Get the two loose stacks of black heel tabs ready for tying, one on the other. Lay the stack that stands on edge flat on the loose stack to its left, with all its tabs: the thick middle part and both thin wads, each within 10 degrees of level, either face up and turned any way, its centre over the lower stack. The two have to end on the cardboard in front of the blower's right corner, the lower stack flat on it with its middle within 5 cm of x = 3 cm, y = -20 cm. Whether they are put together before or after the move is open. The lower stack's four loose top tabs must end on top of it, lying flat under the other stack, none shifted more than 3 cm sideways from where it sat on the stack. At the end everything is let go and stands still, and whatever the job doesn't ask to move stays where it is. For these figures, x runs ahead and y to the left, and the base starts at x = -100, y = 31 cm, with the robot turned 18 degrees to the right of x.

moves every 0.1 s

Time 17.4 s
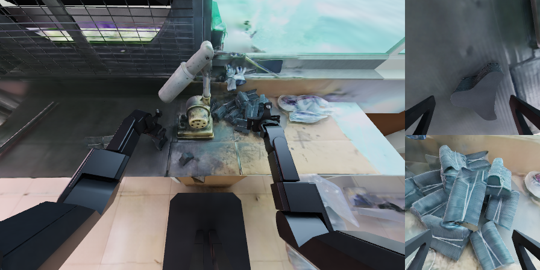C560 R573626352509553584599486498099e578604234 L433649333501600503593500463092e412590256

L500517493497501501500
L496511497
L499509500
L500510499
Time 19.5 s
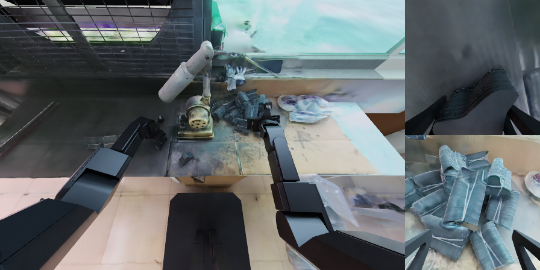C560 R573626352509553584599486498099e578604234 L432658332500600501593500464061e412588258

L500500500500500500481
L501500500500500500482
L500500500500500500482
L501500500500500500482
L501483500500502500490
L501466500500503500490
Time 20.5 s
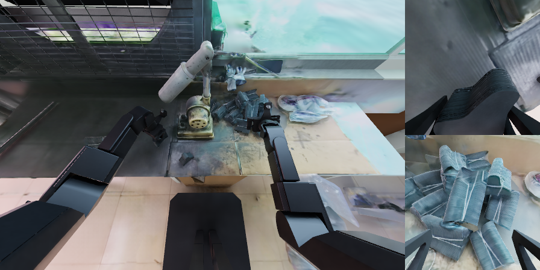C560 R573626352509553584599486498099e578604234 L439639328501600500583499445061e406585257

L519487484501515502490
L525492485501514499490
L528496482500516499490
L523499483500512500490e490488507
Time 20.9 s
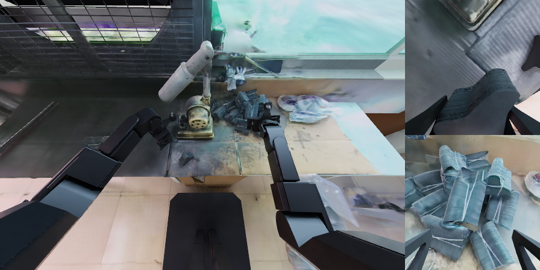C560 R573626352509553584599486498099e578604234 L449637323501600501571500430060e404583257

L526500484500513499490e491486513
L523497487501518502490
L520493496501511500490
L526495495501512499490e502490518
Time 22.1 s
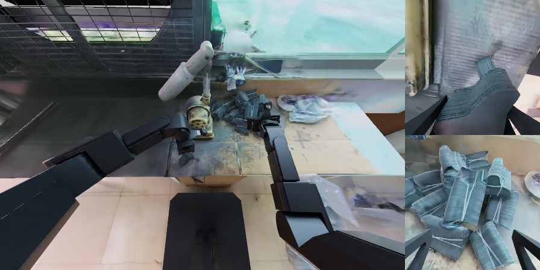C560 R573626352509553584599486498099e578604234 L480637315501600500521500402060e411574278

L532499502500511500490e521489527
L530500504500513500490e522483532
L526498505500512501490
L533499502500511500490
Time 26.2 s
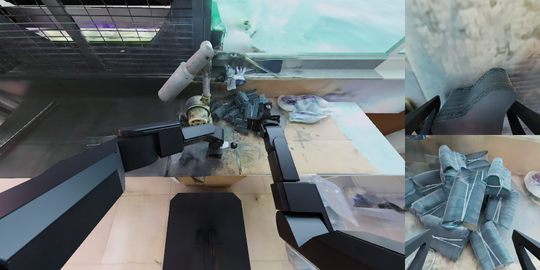C560 R573626352509553584599486498099e578604234 L514659316498600500492500400079e449573295

L500455502
L492450500501494496500
L476458503502487497500
L465477495500484498500
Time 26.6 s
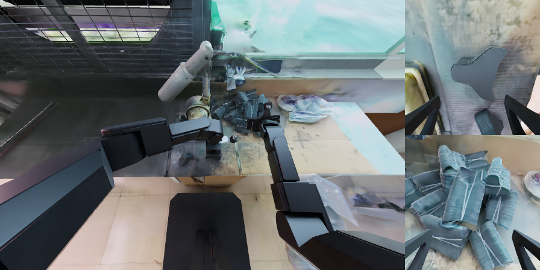C560 R573626352509553584599486498099e578604234 L508644316498600501504501400079e438572294

L467490490500483498500
L470497485499482498500
L470497487499482498500e466500485
L469496491500482498500e467496488
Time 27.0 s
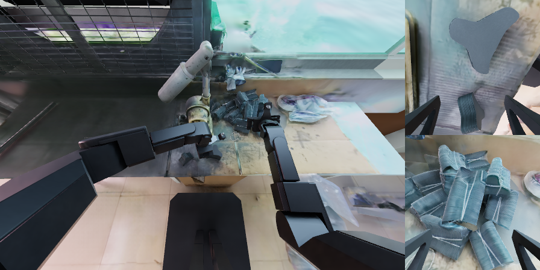C560 R573626352509553584599486498099e578604234 L497643311499600500531500405079e425574287

L467496494501483500500
L470497492500483499500
L474499488499485498500
L478498492500489499500e479494492
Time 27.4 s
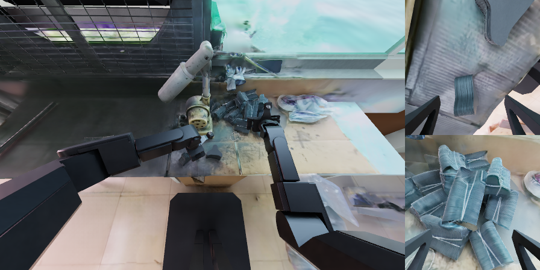C560 R573626352509553584599486498099e578604234 L487643309500600500549500413079e416575281

L482496497500491499500e483489499
L484495498500494500500
L485495500501495500500
L487497499501496500500
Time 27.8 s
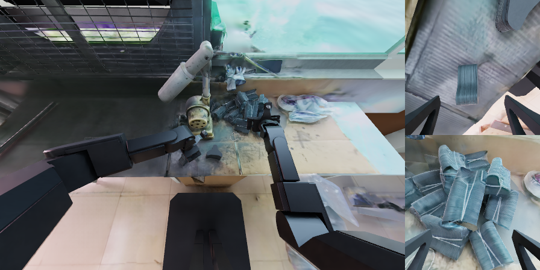C560 R573626352509553584599486498099e578604234 L481642307499600500559501419079e411572280

L489498498500496500500e491491501
L490499496499496500500e491490502
L488498498500497501500
L489495503501496500500
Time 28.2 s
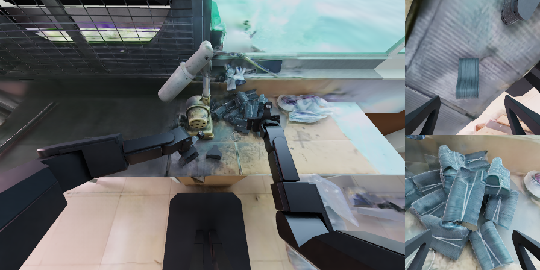C560 R573626352509553584599486498099e578604234 L478643306499600499563500422079e409571280

L491496502501497499500
L494497501
L496497501e496492504
L497497501e497493504
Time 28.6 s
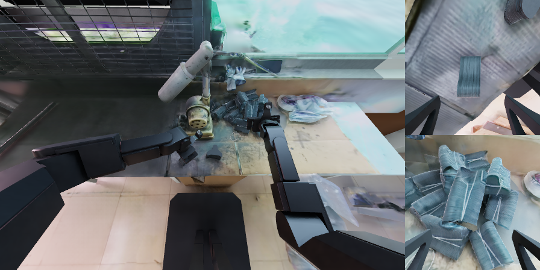C560 R573626352509553584599486498099e578604234 L477643305501600500565499424079e407570280

L495497502
L497497503
L499498501
hold
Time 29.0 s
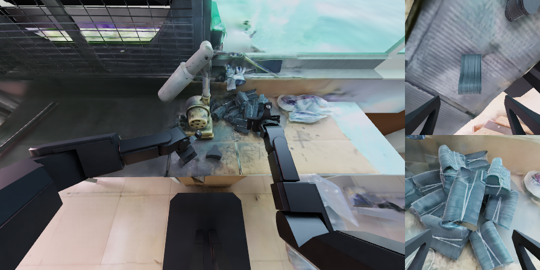C560 R573626352509553584599486498099e578604234 L476643305500600500565500424079e407569280

L500499502
L499499502
hold
hold
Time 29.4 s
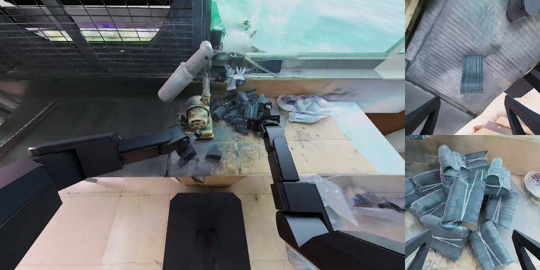C560 R573626352509553584599486498099e578604234 L476642306500600500565500424079e407568280

hold
hold
L499508500500501500487
L499514499500501500487
L497517498499501502493
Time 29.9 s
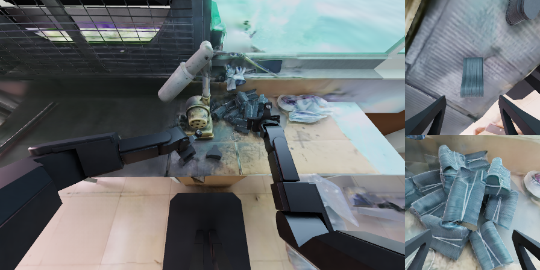C560 R573626352509553584599486498099e578604234 L477643307502600502564500423065e407568280

L497517497
L499515496
L502514495e506502503
L503514493e506502504
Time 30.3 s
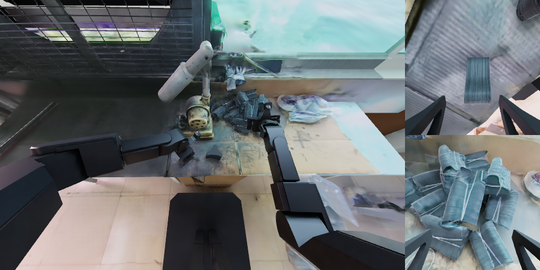C560 R573626352509553584599486498099e578604234 L475647307500600502564501423065e407569280

L501513494498502501500
L502509501
L502507502
L504505500
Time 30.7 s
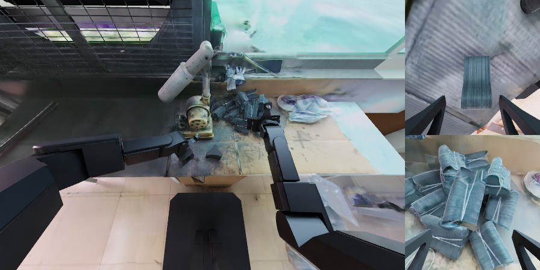C560 R573626352509553584599486498099e578604234 L474650306500600501563501422065e408569281

L504503499
L504503499
L504503498
L504503499
L503502499
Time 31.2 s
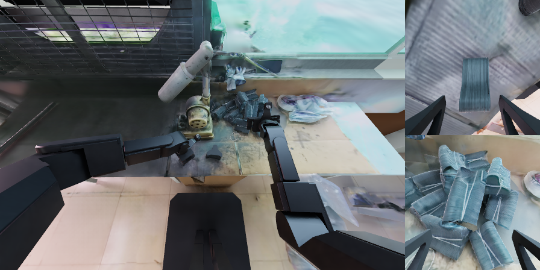C560 R573626352509553584599486498099e578604234 L475651306500600500563501422065e409569281

hold
hold
hold
hold
L501500499500500500460
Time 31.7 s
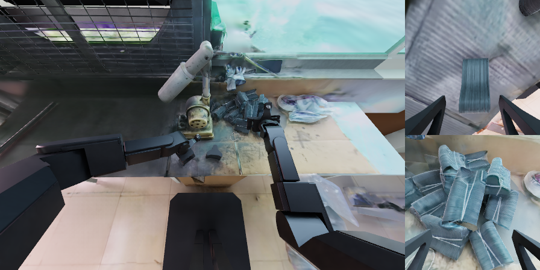C560 R573626352509553584599486498099e578604234 L475651306499600500563501422059e409569281

L501500499500500500460
L500500499500500500460
L500500499500500500478
L500500500500500500485
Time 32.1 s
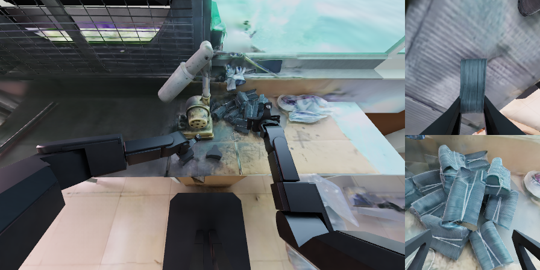C560 R573626352509553584599486498099e578604234 L475651306499600500563500422024e409569281

L500499500500500500486
L500500500500500500487
L500500500500500500487
L500489500504502501490
L500478501508504502490
L504471499513507503490
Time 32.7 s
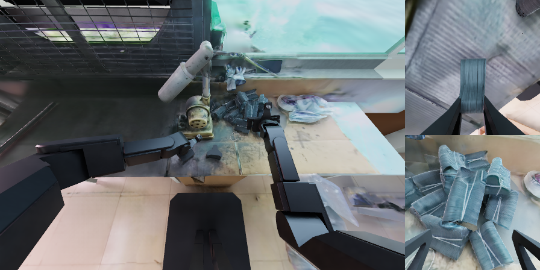C560 R573626352509553584599486498099e578604234 L475647306496600508561509421024e409569281

L504469501517508503490
L509473498517509503490
L512476497516509504490
L517482496515509504490
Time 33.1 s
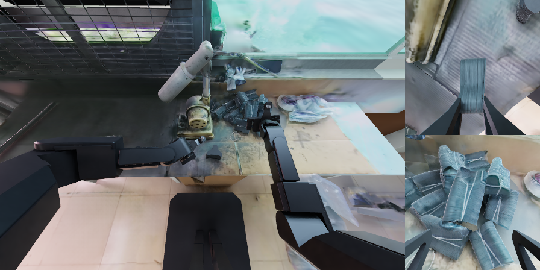C560 R573626352509553584599486498099e578604234 L476638308490594533551534421024e409568283

L521485499517509503490
L526490497516509503490e524506512
L525494495515509504490e526507511
L524497498516510505490
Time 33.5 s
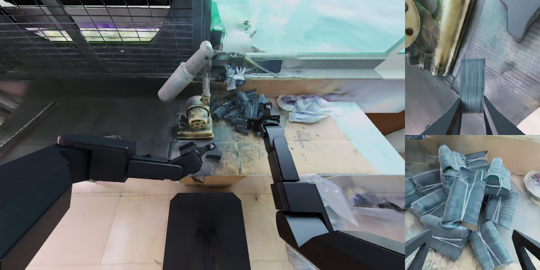C560 R573626352509553584599486498099e578604234 L484635307490583554540553426023e416571285

L521499500516508505490
L516503501516507506490
L516506498516507506490
L517508496515506506490
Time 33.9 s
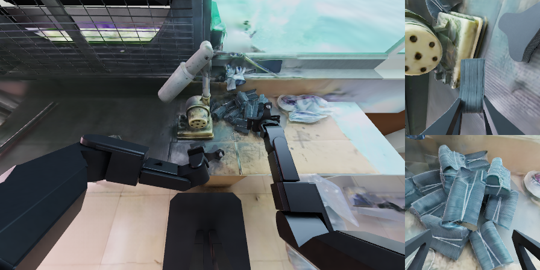C560 R573626352509553584599486498099e578604234 L492632309493565575528574439023e426575287

L517509497515506506490e517523484
L518509499516507506490e513524480
L513512498514504506490
L516509502516505506490
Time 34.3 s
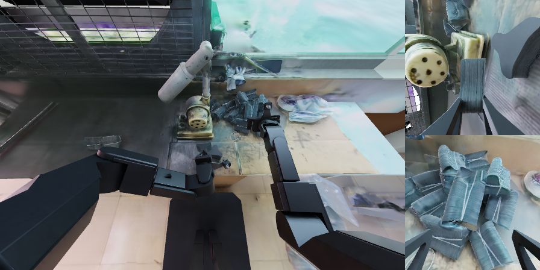C560 R573626352509553584599486498099e578604234 L501634308498543590515589458023e433584280

L519507504518506506490e515520480
L517511501516506506490e512523474
L509518496510501505490
L508510503510502505490
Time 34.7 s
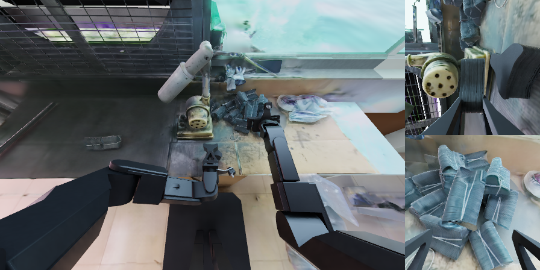C560 R573626352509553584599486498099e578604234 L508637307504523597506597477023e439591273

L509505507509502503490e507511485
L507504504507502503490e502513480
L501510500503498502490
L504506500504500502490
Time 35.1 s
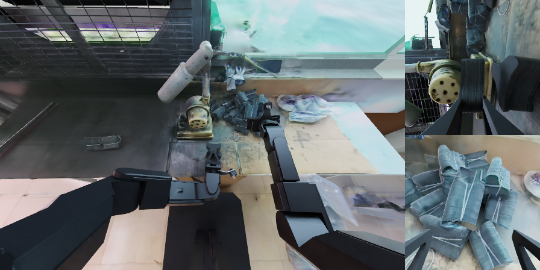C560 R573626352509553584599486498099e578604234 L512639307508514599502599486023e441594268

L506503504505500501490e506508487
L506502504505501501490e504509484
L500507500502498501490
L500505499
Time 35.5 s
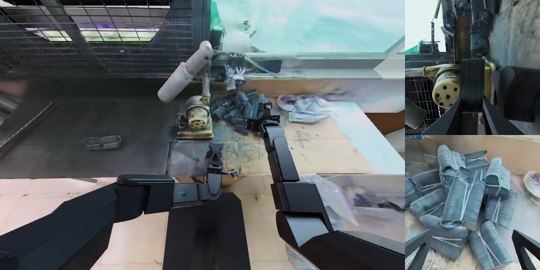C560 R573626352509553584599486498099e578604234 L514640308510508599500600492023e443597265

L499501503
L499499503
L499499503
L499499503
L499499503
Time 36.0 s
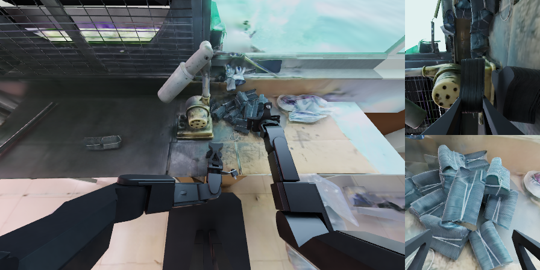C560 R573626352509553584599486498099e578604234 L514640308509507599500600493023e444597265

hold
hold
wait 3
L499504499
L499507499
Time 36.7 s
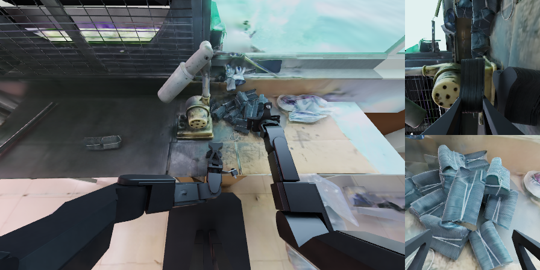C560 R573626352509553584599486498099e578604234 L514640309509507599501600493023e444597264

L498510498
L498510498e501507486
L498510499e500507484
L496512498
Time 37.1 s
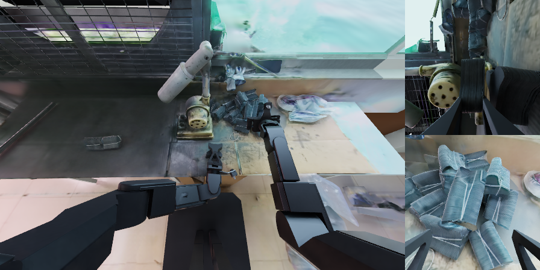C560 R573626352509553584599486498099e578604234 L514643309509507599501600493023e445599261

L498508499
L499503501
L499502500
hold
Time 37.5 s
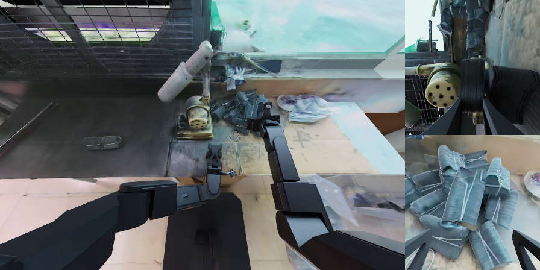C560 R573626352509553584599486498099e578604234 L514644309509507599501600493023e446599260

hold
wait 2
L499501500500500501530
L499501500500500501530
L499500500500500500522
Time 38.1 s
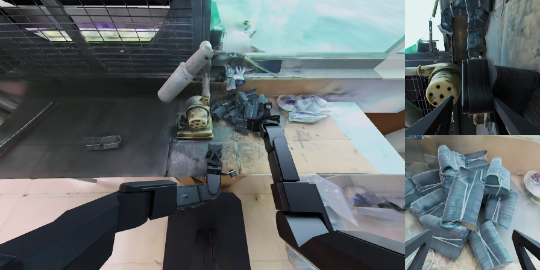C560 R573626352509553584599486498099e578604234 L514644309509506599500600494047e446599260

hold
hold
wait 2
L498498485
L497497471
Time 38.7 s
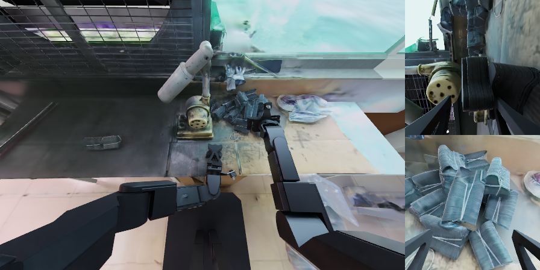C560 R573626352509553584599486498099e578604234 L513644307507506600499600494051e445600258

L499497465
L499482461e478507471
L499463460e469505466
L496469473498498495500
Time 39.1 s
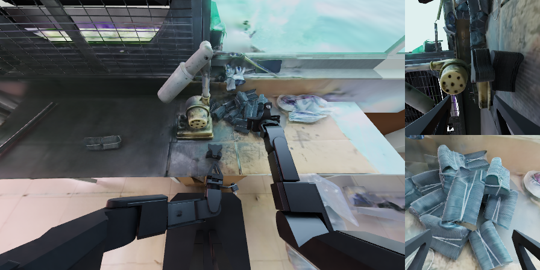C560 R573626352509553584599486498099e578604234 L513640293509507599496600493051e438602249

L500482491500500495500
L499493505
L500495506
L500496506
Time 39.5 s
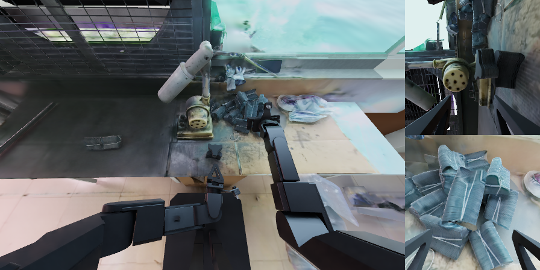C560 R573626352509553584599486498099e578604234 L513636289509508599500600492051e436602247

L500495506
L500496505
L500498502
hold
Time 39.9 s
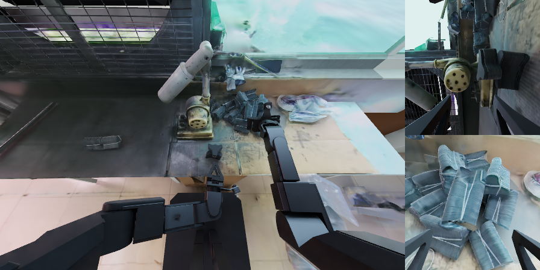C560 R573626352509553584599486498099e578604234 L513636291509507599500600493051e436602248

hold
hold
hold
hold
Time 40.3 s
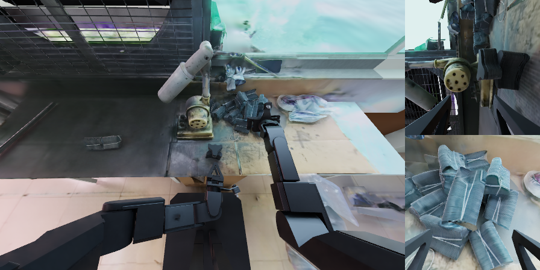C560 R573626352509553584599486498099e578604234 L513636291509507599500600493051e436602248

hold
hold
hold
hold
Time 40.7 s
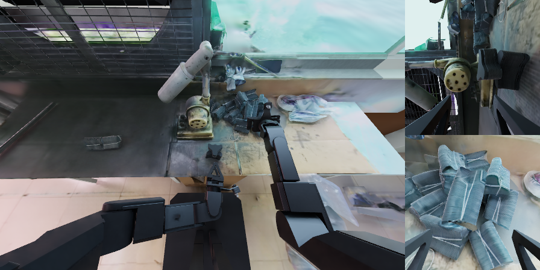C560 R573626352509553584599486498099e578604234 L513635291509507599500600493051e436602248

hold
hold
hold
hold
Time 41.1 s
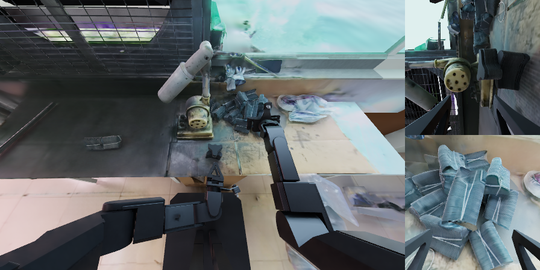C560 R573626352509553584599486498099e578604234 L513635291509507599500600493051e436602248

done
